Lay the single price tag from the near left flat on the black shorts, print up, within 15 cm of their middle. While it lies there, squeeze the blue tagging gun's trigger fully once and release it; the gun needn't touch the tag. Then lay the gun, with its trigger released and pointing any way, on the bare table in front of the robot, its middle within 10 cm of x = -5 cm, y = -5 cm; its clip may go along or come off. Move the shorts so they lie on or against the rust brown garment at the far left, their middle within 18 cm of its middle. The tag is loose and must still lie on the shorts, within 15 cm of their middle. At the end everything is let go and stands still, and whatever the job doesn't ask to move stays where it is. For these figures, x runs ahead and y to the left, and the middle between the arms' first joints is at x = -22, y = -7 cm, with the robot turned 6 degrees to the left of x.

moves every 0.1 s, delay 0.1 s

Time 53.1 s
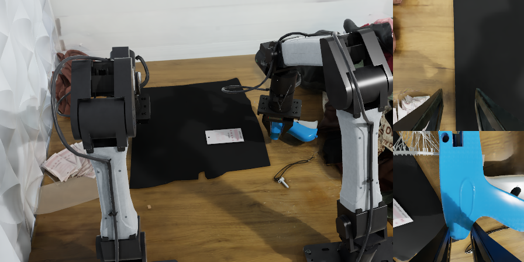C545 R549709456501600498598499479028 L457706463497588547600500507044

R503481493
R502486495
R501486497
R501486499
R500487500503500501490
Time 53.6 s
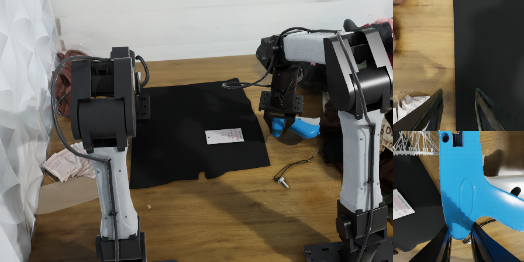C545 R550707454501600496598498479028 L457706463497588547600500507044

R500490501
R500495501
hold
hold
hold
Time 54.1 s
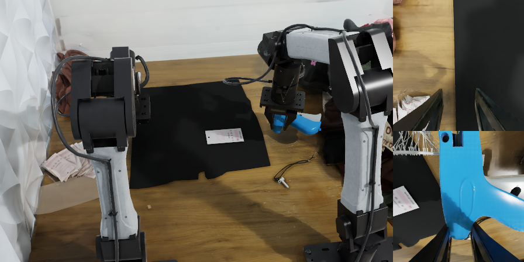C545 R550704454500600498598499480028 L457706463497588547600500507044

R493501488500496500490
R485502475500491500490
R480502462500487500490
R484503470500490500490
R485503473501490500490
R484505472501490500490
R482507463500488499490
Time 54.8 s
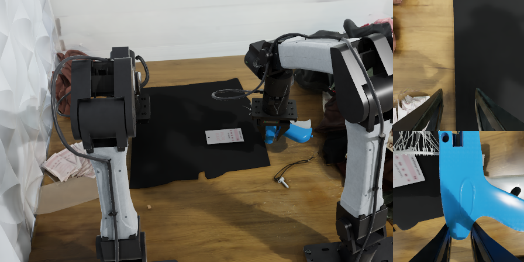C545 R543703441501600499600499494028 L457706463497588547600500507044

R485505472500490500490
R485505474501490500490
R485506472501490500490
R483506463500488499490
R486505472500491499490
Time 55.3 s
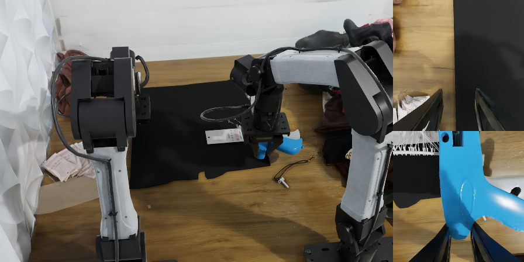C545 R535703428501600499599500512028 L457706463497588547600500507044

R486505474500492500490
R487506471500493499490
R484507463500490499490
R487506471500493499490
R488506473500494499490
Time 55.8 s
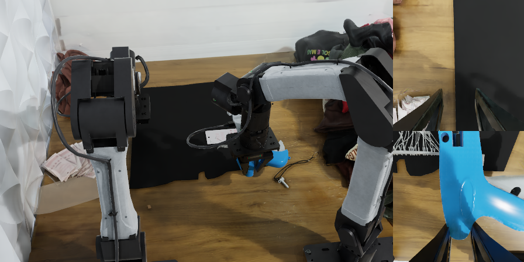C545 R527703415501600499596500530028 L457706463497588547600500507044

R487507471500493499490
R484507464500491499490
R488506472501493499490
R489510475501495500490
R489514475501495500490
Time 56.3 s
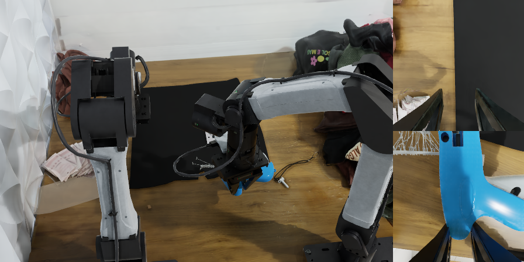C545 R521703404501600499591500542028 L457706463497588547600500507044

R490514476500496499490
R490519479500496499490
R494523487
R497528490500501498490
R500524493
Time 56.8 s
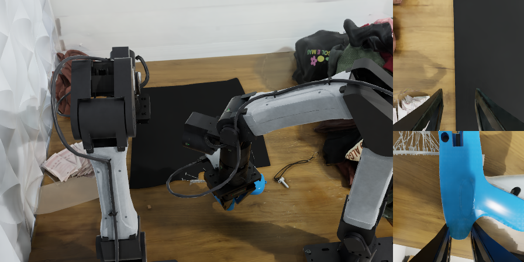C545 R517707396500600500588500548028 L457706463497588547600500507044

R499522495
R500521497
R501523497
R503523496
R502521497
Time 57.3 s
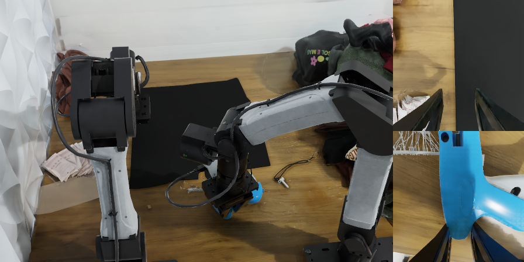C545 R516711395500600500588501548028 L457706463497588547600500507044

R502520497
R502520497
R504519497
R504516497
R505513498
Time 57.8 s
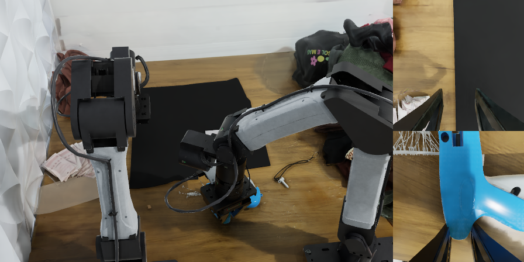C545 R515715394499600500588501548028 L457706463497588547600500507044

R505512498
R506512498500501497490
R506512498500501497490
R505510498
R503506499
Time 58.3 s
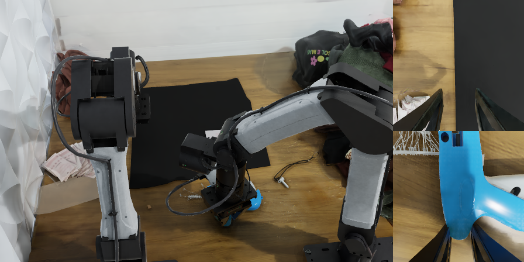C545 R516717394501600499588500547028 L457706463497588547600500507044

R501502501
R501502501
R502502500
R502501500
R502501500
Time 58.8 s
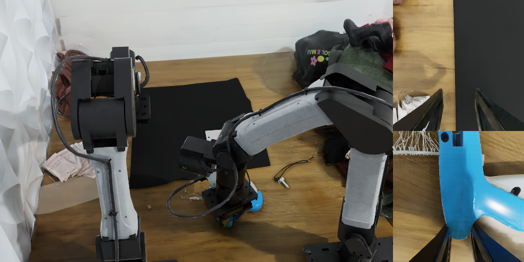C545 R517717394501600500588499547028 L457706463497588547600500507044

hold
hold
R501501499499500500521 L500508500
R500501499499500500521 L500516500
R500488499499500500516 L500524499
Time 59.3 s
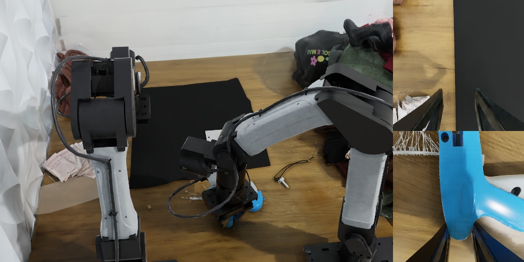C545 R517718394502600500588498547047 L457706463497588548600500507044

R498473499 L500530499
R499460500 L500533499499499500500
R498450502 L501534500
R509449506502502503500 L501532501
R521453510502504502500 L500529502
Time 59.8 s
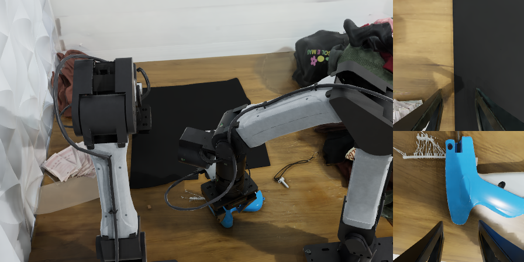C545 R516710394501600501588499547047 L457714462497588547600500507044

R526462511502504501500 L500525502
R528465514503504501500 L501518501
R529465515505504501500 L501513501
R531464518506504502500 L501513499
R533462519507504502500 L501513497
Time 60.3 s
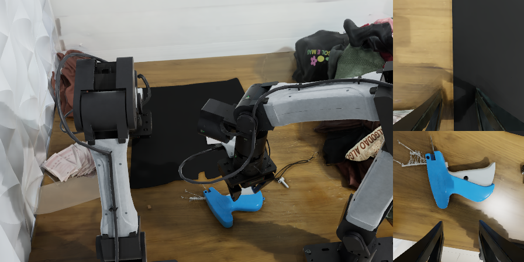C545 R525698399498600503592501539047 L457718463497587549600499507044

R534463519507504502500 L501513496497499500500
R533463518507503502500 L501513496497499500500
R533463519507503502500 L501513496497499500500
R533462519507503502500 L501512496
R532463518507503502500 L501510496
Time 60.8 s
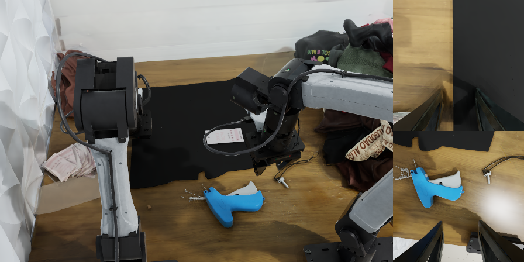C545 R537686407495599509595502530047 L457719464497587549600499508044

R533463517507502502500 L501509495
R533463517507502502500 L501509495
R531464515507502502500 L501510495
R521472510505499502500 L500510495497500500500
R517475507505498502500 L500509495497500501500
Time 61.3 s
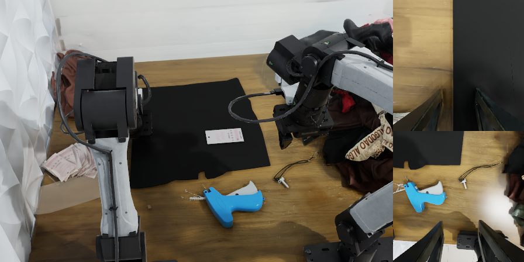C545 R550675414494599516598503521047 L457719464497587550600499508044

R514478505504498502500 L501510495497500501500
R513477506504499503500 L501510495497500500500
R511478505505499503500 L500510495497500500500
R508480504504499503500 L501510495497500500500
R506482502504499503500 L501510495497500500500
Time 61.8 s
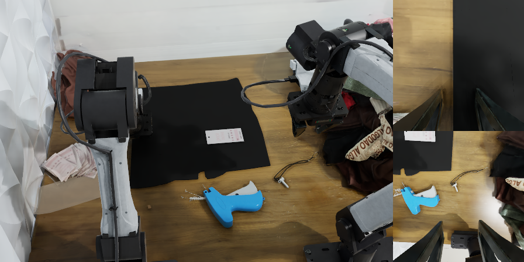C545 R557671418495598518598502519047 L457719464497587550600499508044

R505482502504499503500 L501510495497500500500
R505483502504499503500 L500510495497500500500
R505483503504499503500 L500510494497500500500
R505483503504499503500 L501510495497500500500
R502485502504498503500 L501510494497501500500
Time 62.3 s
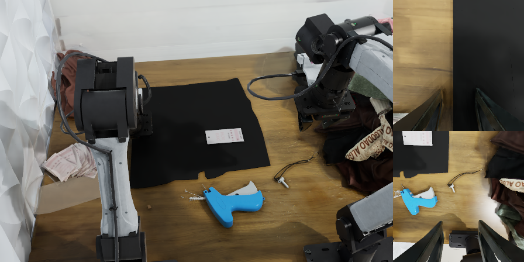C545 R559668419494598519598502517047 L457719464497587550600499508044

R500487500504498503500 L500510494497501500500
R498489499503498503500 L501509495497501500500
R498489499503499503500 L501509494496500500500
R499489500504499503500 L501509494496500500500
R499489500504499503500 L501509494496501500500
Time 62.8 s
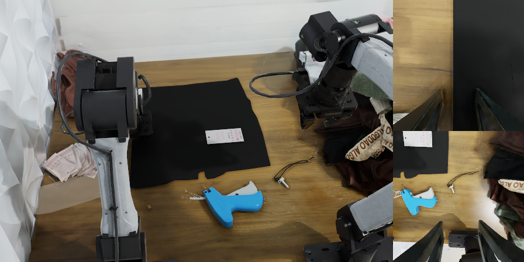C545 R560667419494598520598503518047 L457719464497586550600499508044

R499490500503499502500 L500509494496501500500
R499492500 L500509494496501500500
R499497500 L500509494496500500500
L501509494496500500500
L501509494496501500500
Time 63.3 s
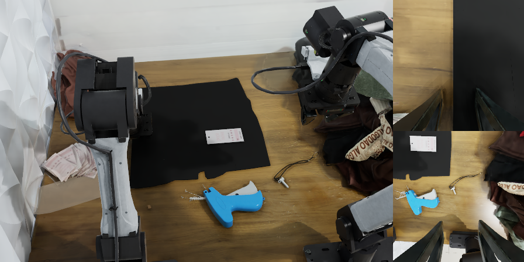C545 R559664419491597523598504519047 L457719464497586550600499509044

L501509494496501500500
L500509494496501500500
L500509494496501500460
L501509494496501500460
L496511492495499502476
L497510489494500501492
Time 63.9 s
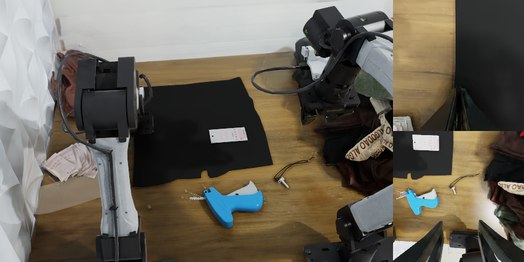C545 R559664419491597522598504519047 L458718465497586552600499508009

L497509489495500500492
L498509489495500500492
L498509489495500500492
L499509489494500500492
L499509489494500500492
L499509489495500500492
L499508490495500500492
L500508490495500500492
L500508490495500500492
L500508490495500500492
L500507491496500500492
L500507492496500500492
L500507492496500500492
L500506492496500500492
L500506492496500500492
L500506492496500500492
L500506492496500500492
L500506493496500500492
L500505493496500500492
L500505493496500500492
L500505493496500500492
L500505493496500500492
L500505493496500500492
L500505493496500500492
L498490498496500500492
L496474502496500500492
L492461508497500501492
L489449515
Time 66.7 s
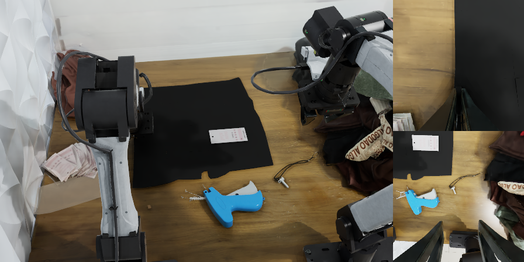C545 R559665419492597522598504519047 L458718463497590544600499508009

L483439529505501504492
L478431544511501507492
L481437548516501507492
L477442553517501509492
L472446555517501511492
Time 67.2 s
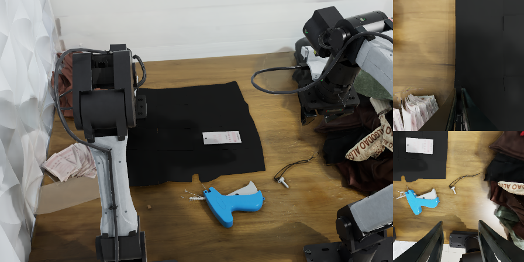C545 R559665419492597522598504519047 L453709463495595532600503506009

L475449554518501510492
L480450549520500508492
L483450545521500507492
L475447554521501509492
L476447555522501509492
